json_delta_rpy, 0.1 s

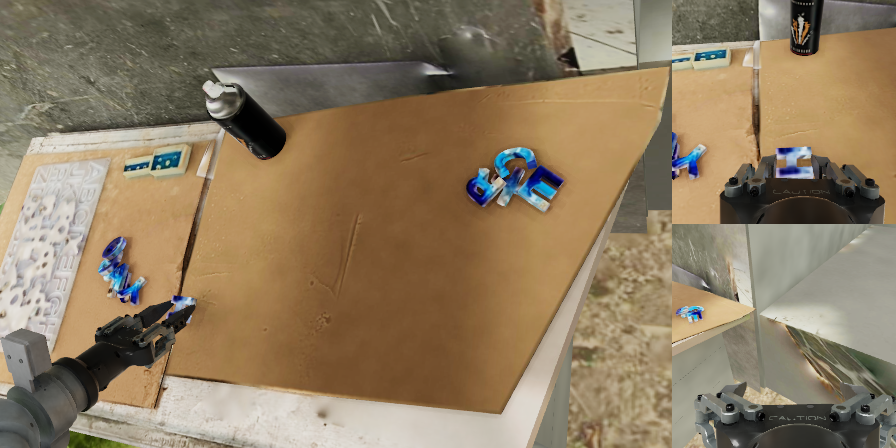R 296 -557 223, 70 41 -58, 51 -86 1, 101. L 310 404 44, 71 -5 -71, -9 -100 -2, 39. Camera 175 -202 704, 33 47 -82, 18 -88 -44

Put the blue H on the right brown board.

{"left": {"position": {"x": -6.0, "y": -8.0, "z": -0.4}, "rotation": {"roll": -0.1, "pitch": -0.1, "yaw": 4.0}, "grip": 0.28}}
